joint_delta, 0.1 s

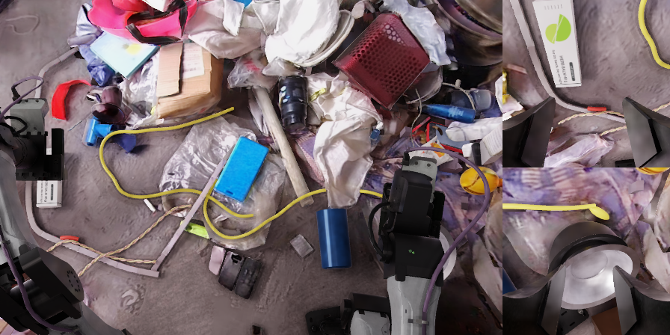R joints -18 50 47 -54 23 -5, 163 -357 153, 36 -53 -77, -42 -83 37, 52. L joints 17 117 108 -67 8 27, 402 350 127, 27 -6 -96, -19 -98 1, 74. Camera 60 -18 1040, 29 -5 -96, -18 -98 0

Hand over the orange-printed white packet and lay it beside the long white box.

R395529541606316426501 L500500500500500500501
